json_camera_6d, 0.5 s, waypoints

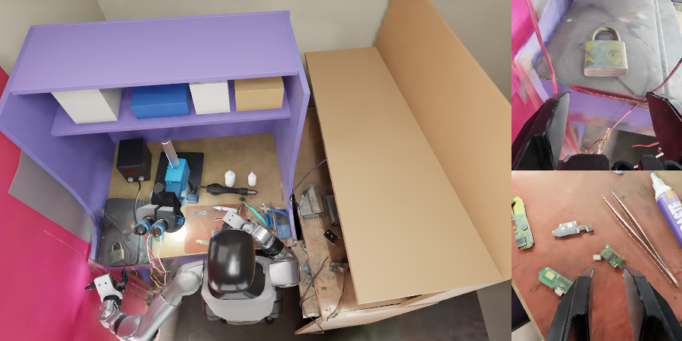R -103 226 1212, -58 8 81, 51 -74 44, 21. L -505 367 1101, -24 -54 81, 96 -23 13, 57. Camera 1204, 0 -50 -87
{"right": {"position": [-0.103, 0.226, 1.212], "rotation": [-0.632, -0.671, -0.387, 0.510, -0.736, 0.445], "gripper": 0.021}, "left": {"position": [-0.505, 0.367, 1.101], "rotation": [-0.118, -0.813, -0.571, 0.964, -0.231, 0.130], "gripper": 0.057}}

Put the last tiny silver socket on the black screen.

{"right": {"position": [-0.122, 0.233, 1.219], "rotation": [-0.667, -0.629, -0.399, 0.455, -0.769, 0.449], "gripper": 0.021}, "left": {"position": [-0.505, 0.367, 1.101], "rotation": [-0.115, -0.812, -0.573, 0.964, -0.229, 0.131], "gripper": 0.058}}
